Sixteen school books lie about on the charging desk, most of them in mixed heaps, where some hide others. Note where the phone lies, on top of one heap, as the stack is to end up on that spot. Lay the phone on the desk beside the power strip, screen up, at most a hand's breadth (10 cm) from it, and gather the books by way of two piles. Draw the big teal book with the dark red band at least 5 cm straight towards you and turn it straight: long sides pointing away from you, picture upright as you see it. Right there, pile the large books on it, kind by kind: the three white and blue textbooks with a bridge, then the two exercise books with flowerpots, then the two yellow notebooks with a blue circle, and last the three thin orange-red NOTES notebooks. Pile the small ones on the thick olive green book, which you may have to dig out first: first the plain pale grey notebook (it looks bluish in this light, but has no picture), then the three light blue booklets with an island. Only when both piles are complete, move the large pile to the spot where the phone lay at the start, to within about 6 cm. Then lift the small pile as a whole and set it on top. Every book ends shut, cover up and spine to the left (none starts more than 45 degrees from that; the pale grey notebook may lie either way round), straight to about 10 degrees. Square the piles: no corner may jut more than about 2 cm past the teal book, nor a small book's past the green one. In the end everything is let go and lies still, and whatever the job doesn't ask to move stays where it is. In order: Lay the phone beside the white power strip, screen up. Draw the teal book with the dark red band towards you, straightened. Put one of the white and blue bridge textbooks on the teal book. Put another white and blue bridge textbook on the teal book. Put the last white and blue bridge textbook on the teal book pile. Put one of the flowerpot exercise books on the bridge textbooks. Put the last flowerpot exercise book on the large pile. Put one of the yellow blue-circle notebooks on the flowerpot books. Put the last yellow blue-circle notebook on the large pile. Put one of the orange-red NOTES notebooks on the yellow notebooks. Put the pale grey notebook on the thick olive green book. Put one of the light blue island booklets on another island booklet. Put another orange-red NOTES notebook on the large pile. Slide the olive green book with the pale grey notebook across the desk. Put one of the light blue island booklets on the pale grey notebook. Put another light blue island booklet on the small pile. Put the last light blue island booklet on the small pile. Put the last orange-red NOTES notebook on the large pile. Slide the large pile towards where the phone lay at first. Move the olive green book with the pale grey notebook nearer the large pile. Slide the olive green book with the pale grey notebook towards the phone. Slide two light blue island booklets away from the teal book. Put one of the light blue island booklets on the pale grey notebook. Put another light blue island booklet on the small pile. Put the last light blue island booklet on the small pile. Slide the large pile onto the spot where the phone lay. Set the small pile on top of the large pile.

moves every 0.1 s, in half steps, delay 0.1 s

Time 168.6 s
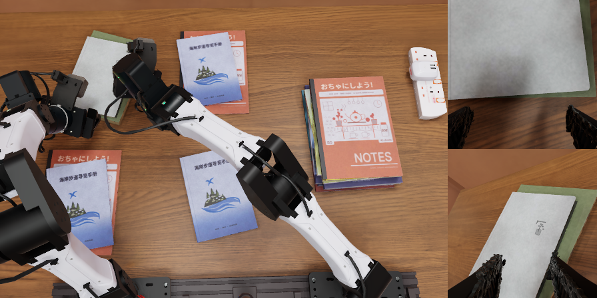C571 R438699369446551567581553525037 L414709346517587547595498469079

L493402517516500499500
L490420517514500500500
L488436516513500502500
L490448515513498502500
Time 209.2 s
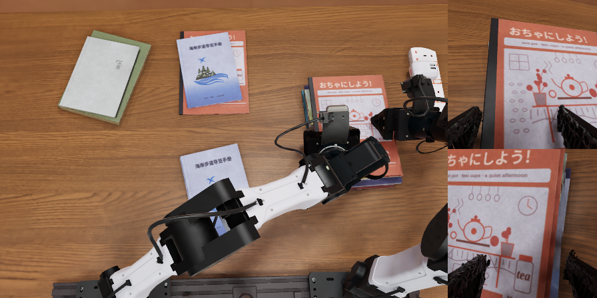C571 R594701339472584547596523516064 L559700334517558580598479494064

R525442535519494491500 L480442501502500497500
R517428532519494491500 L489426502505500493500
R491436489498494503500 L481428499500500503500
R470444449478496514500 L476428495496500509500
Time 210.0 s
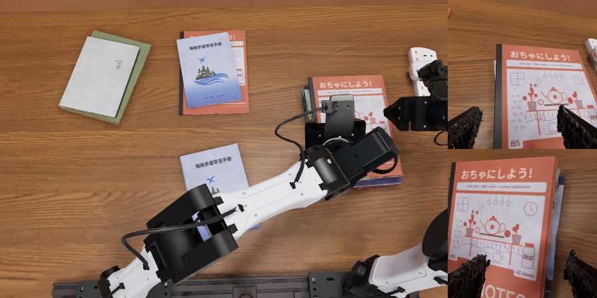C571 R595689337469586541595526515064 L557686333517558580598480494064

R496480499507496497500 L488488504
R497482500506498499500 L490488503
R497488500 L492488504
R497496500 L492492504
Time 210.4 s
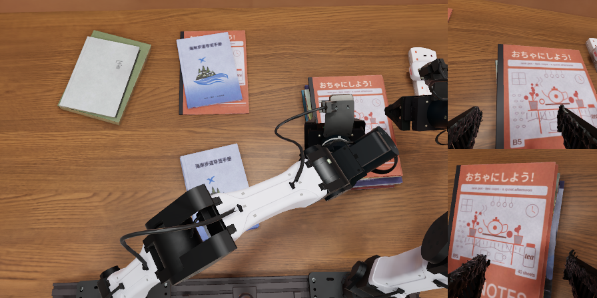C571 R594687337470585544595525517064 L557685333517558580598480494064

R498500499 L494498505
L495500504
L495502504
L495500504
L496500502
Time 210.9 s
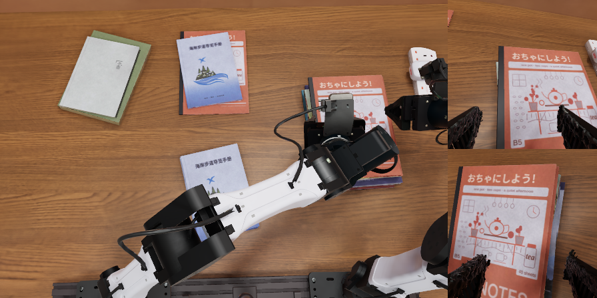C571 R594687337469585543595525517064 L556684333517558580598480494064

hold
hold
hold
R479498502500500500460 L478500504500500500460
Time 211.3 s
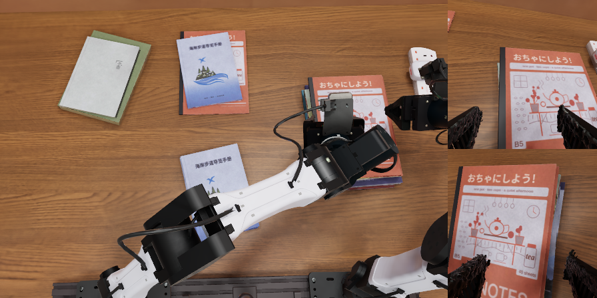C571 R594687337469585543595525517064 L556684334516558580598480495064

R457498502500500500460 L453500508500502500460
R424498503500500500460 L418500513499502502460
R401504501497502500475 L396506515497504505475
R382510500491508506491 L379512515495512507491
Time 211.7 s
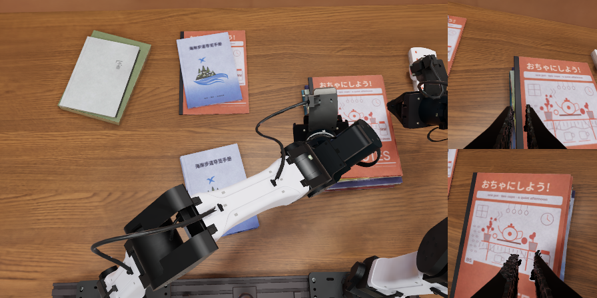C571 R581683339468583546594524522000 L541680337515555582597478497000

R375512500490516510500 L369516515494518505500
R370512501488522514500 L363520514493526507500
R369514498486528517500 L367522511490530507500
R371516499486530517500 L372528508490536507500
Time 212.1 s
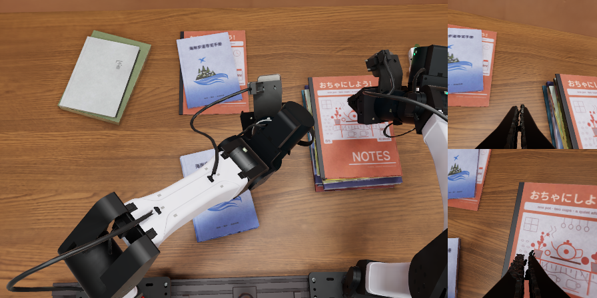C571 R557681340463581546593531520000 L514678343517555581597477495000

R372522498483532517500 L378530507490540507500
R374528499484532516500 L382538505489542505500
R375532500484532516500 L387540504490544503500
R377542501484532516500 L392544500489546502500
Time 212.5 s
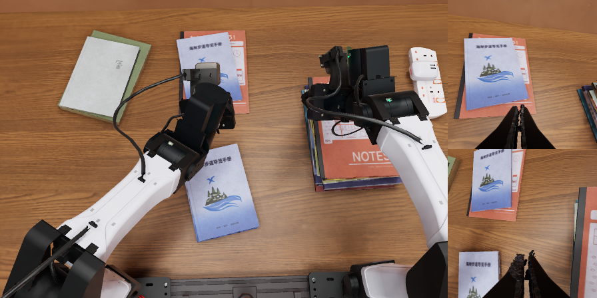C571 R535680341459578548591539515000 L489679347522557579597478489000

R377556504482534515500 L395548499490548500500
R379568505480534511500 L398546499493550500500
R381568506481534509500 L399550497494550498500
R379558512486532510500 L404550498493552495500
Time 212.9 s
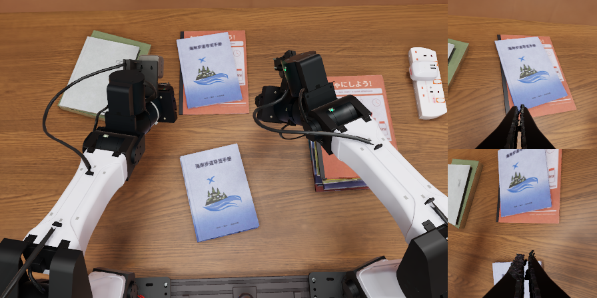C571 R508686340455577546587549504000 L459683350530560574595479479000

R376542520492532511500 L403554502493552495500
R375540522494532513500 L402540514497550493500
R374542519494532513500 L401522523507548493500
R374544519494530513500 L396516527510548493500
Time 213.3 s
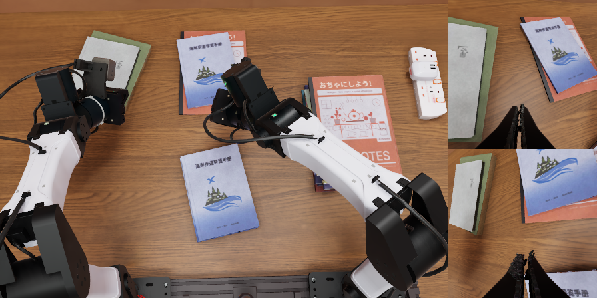C571 R488689341453575547583555496000 L438690351538565565592475471000

R373546520495530511500 L393520527512546494500
R374548529496530512500 L389522536515544493500
R374554536496530512500 L387526542516542494500
R388562548497528510500 L396534557518538495500
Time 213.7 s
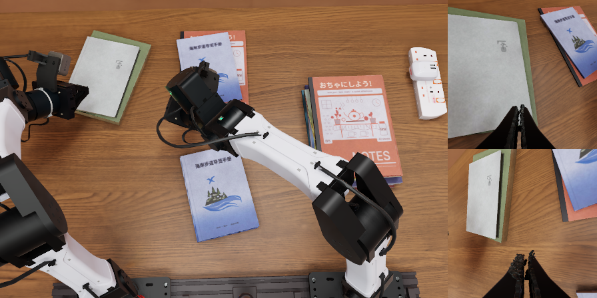C571 R465693343451572550578562488000 L415693355549567556587470460000

R402568556496526509500 L404542567520536497500
R421574567498520503500 L425552579520528497500
R433580570498516499500 L436560587520520497500
R451574559499512494500 L461558573515514493500
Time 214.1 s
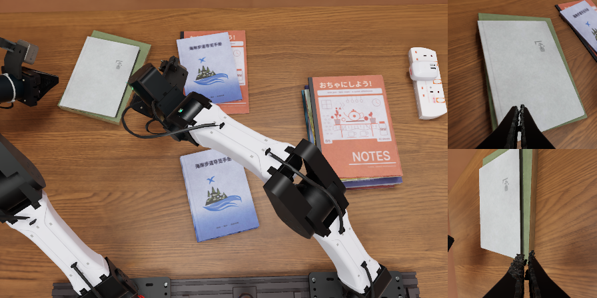C571 R447700355450569552573566481000 L396699368554565554582475449000

R467570547499510494500 L478554558510510490500
R482556536501508496500 L492544539508508489500
R489548526501506496500 L501536530506506487500
R498546516500506493500 L510530517504506488500
